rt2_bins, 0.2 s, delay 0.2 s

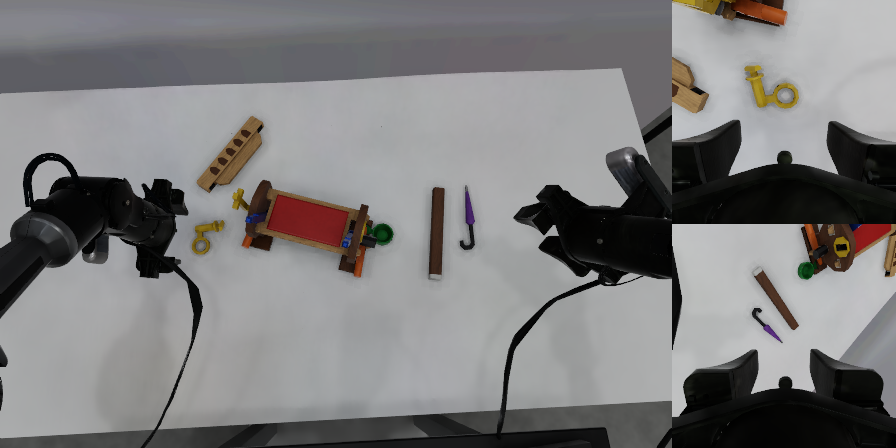R 340 -248 234, 39 26 -88, 60 66 46, 49. L 387 274 97, 12 -5 -99, -99 9 -13, 74. Camera 177 18 774, 31 -1 -95, -3 -100 0

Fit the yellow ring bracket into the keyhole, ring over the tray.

0 109 109 140 88 121 153 129 127 128 126 129 129 130 64
